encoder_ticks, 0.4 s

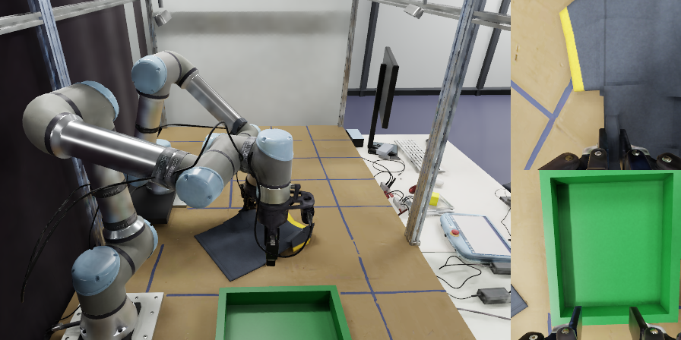R joints 70 -99 106 -98 -90 -17, 448 -391 290, 0 0 -100, -3 -100 0, 46. L joints -110 -108 -113 -67 103 -54, 388 152 63, -21 31 -93, 49 -79 -37, 12. Camera 393 -1074 903, 2 88 -48, 100 -2 0
2849,926,3255,933,1021,1853,46,794,822,761,1285,3214,1436,12

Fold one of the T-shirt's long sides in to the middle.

2849,926,3255,933,1021,1853,46,671,509,1262,709,3321,1213,0
